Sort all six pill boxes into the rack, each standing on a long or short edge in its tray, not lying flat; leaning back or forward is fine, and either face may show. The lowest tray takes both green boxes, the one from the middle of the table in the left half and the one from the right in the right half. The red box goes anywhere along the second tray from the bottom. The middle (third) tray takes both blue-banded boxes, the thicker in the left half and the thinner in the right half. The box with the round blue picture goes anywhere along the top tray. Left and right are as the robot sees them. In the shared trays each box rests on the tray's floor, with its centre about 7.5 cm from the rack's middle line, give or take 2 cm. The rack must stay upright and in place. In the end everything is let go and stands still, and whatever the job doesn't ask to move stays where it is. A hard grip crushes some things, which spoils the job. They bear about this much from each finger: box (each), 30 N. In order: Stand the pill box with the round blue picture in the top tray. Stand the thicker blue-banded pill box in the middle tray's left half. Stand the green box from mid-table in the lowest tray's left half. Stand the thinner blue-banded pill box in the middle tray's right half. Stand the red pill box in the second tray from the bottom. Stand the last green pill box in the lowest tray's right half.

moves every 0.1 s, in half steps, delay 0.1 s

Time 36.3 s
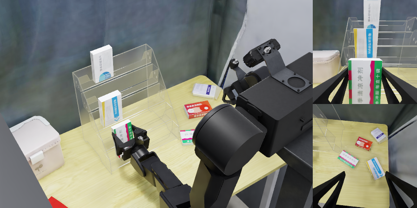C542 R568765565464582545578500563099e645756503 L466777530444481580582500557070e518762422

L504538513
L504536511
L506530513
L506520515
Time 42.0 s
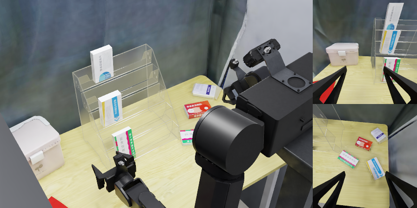C542 R568765565464582545578500563099e645756503 L455771492440500580580498560089e518755385

hold
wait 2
R502504502498498498500e500500502
R502520512497492491500e497500508
R506542525494488485500e490500515
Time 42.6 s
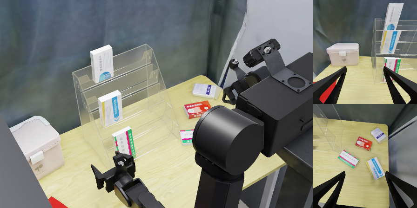C542 R567766565464582544576499565099e645756503 L455771491440500580580499560089e517755385

R516566543487488478500e483500522
R522576552484484473500e475500529
R526580553482482473500e471500530
R530584545477482476500e471500530
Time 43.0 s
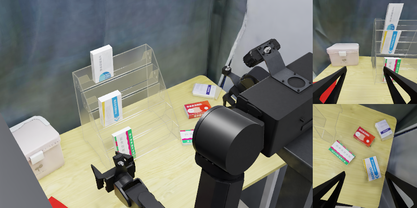C542 R570779571474591531562491578099e642756507 L455770491440500580580499560089e517755385

R531582535475482480500e469500528
R530572527474484482500e472500526
R525560520477486488500e474498524
R514544512483488493500e479498519
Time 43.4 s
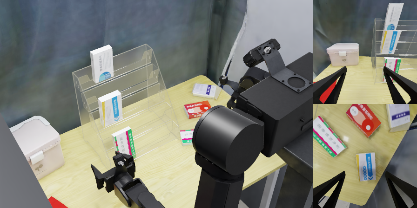C542 R576793576483598514547495588099e638756511 L455770491440500580580499560089e517755385

R509528507486496496500e484500512
R501514504492500501500e489500506
R495504505
R495502503
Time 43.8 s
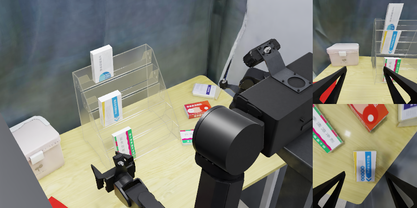C542 R578796576486599508544499590099e636756513 L455770491440500580580499560089e517755385

R495500503
R493500503
R493500503
R494500501
hold
